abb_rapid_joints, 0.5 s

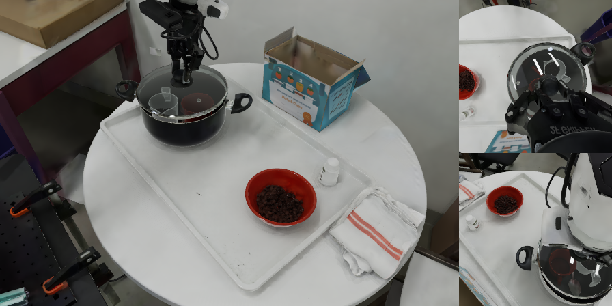R joints 8 37 8 -94 -3 116 18, 599 167 185, -26 -1 -97, 2 100 -1, 45. Camera 197 -524 711, 44 54 -72, 78 -62 2
MoveAbsJ [7.7,36.6,8.0,-93.8,-3.4,115.9,18.1], vmax, fine, tool0;
g_MoveTo 45.4;

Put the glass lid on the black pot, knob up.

MoveAbsJ [8.0,37.1,8.6,-90.6,-2.8,112.1,18.1], vmax, fine, tool0;
g_MoveTo 5.1;
